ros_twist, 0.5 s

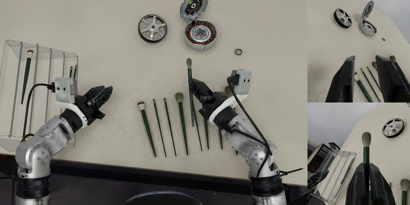R 385 -97 154, 86 51 -8, 32 -65 -69, 7. L 389 108 142, 75 -60 -26, -42 -75 51, 25. Camera 0 4 849, 44 -1 -90, -7 -100 -2

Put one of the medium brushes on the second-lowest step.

right_twist: {linear: {x: 0.019, y: 0.091, z: 0.076}, angular: {x: 0.50, y: -0.30, z: 0.22}}
right_gripper: {position: 0.000}
left_twist: {linear: {x: -0.030, y: -0.064, z: 0.057}, angular: {x: -0.64, y: -0.17, z: -0.27}}
left_gripper: {position: 0.026}
